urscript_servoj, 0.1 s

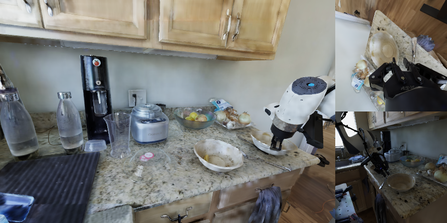R joints -27 -4 38 -159 -75 151 49, 393 3 86, 30 -48 -82, -41 71 -57, 34. Camera 89 679 398, 87 -39 -31, -39 -92 5
servoj([-0.4765, -0.0622, 0.6564, -2.7819, -1.3093, 2.6311, 0.8612])
rq_move(157)

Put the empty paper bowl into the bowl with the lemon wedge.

servoj([-0.5056, 0.0513, 0.6461, -2.7323, -1.4211, 2.5859, 0.9334])
